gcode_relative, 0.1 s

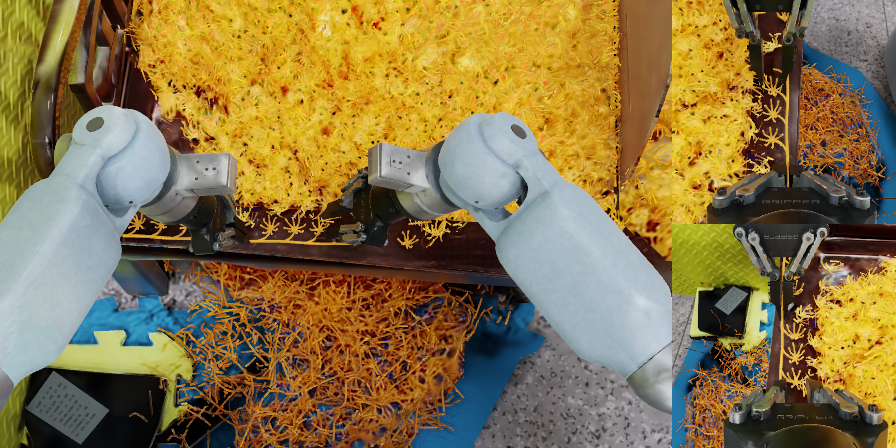R 497 10 16, 11 56 -82, 98 -19 0, 22. L 500 105 10, -6 -34 -94, -98 20 -1, 3. Camera 114 58 1286, 29 -5 -96, -17 -99 0

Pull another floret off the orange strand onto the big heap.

T1 G91 G1 X-0.2 Y-0.1 Z11.1 A0.1 B0.1 C-0.3 S0.0
T2 G91 G1 X0.0 Y0.0 Z0.0 A0.0 B0.0 C0.0 S0.0
